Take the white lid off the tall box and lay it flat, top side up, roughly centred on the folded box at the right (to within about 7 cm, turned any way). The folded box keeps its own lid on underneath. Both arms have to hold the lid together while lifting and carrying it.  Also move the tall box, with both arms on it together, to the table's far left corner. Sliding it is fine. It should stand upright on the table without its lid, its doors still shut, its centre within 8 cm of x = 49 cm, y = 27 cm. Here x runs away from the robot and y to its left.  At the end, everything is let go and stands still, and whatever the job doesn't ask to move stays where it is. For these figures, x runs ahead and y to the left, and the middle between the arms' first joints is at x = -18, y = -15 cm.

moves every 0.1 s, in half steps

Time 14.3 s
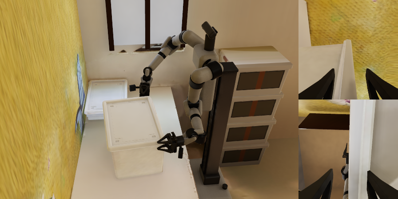C534 R488772655487498401498600498045e543715747 L510774540404501472499400499044e568765629

R507512507504504496517 L502504502500500500519
R503514508 L502500500500500500505
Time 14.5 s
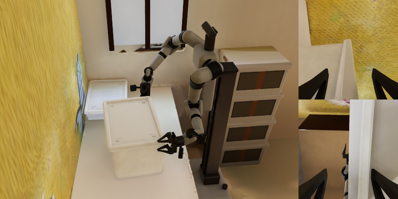C534 R489772655486498401499600498062e544715747 L510775541404500472500400499061e568765629

R501510506
R502508504
R501508506
R502508504
R502508504
R502508504
R502508504
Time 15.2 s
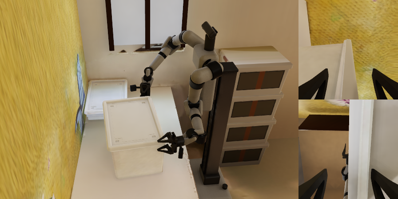C534 R489773655486499401499600499062e544715747 L510775541404500472500400499062e568765629

R502508504
R502506504
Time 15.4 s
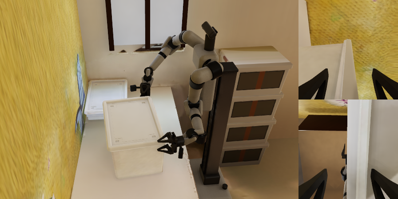C534 R489773655486499401500600500062e544715747 L510775541404500472500400499062e568765629

R502504504
hold
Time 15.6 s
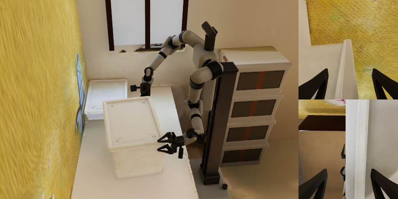C534 R489774656486500401500600500062e544715748 L510775541404500472500400499062e568765629

hold
hold
hold
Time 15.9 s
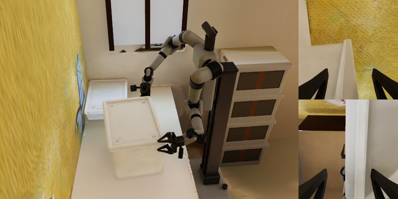C534 R489774656486500401500600500062e544715748 L510775541404500472500400499062e568765629

R500500500500500500528e500502500 L498500500500500500528e492496501
R496498498500508500528 L490504501500514500528
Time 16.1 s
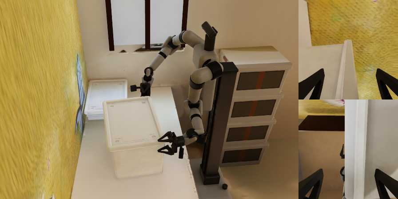C534 R489774656486500401500600500073e544715748 L511775540404501472499400499073e568765629

R494498495500516500516 L480504502498528500516
R496494498500524502500 L488500503498534502500
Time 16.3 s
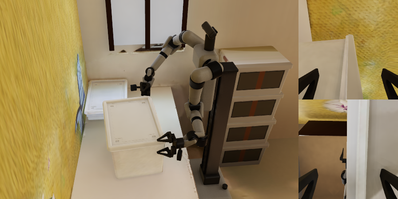C534 R488773655478500403499600500089e546714749 L510776541402501483499400499089e569766623

R500496504500528500500 L497496506498534502500
R501498508500530498500 L503498508498530502500e545514440
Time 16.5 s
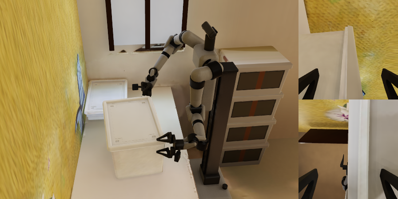C534 R487773656468500405499600500089e548713751 L509775542400499494501400500089e572767616

R497496506500530498500 L501500506498526500500e554516447
R498496500500530500500 L501508510500524498500
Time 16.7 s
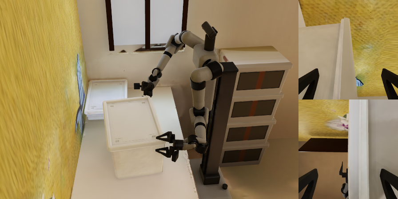C534 R487772656460500408499600500089e550712752 L508774543400498502502400500089e576768612

R498496498500530500500 L501512506500520496500
R498498496500528500500e525522509 L497504514500520500500e540506466
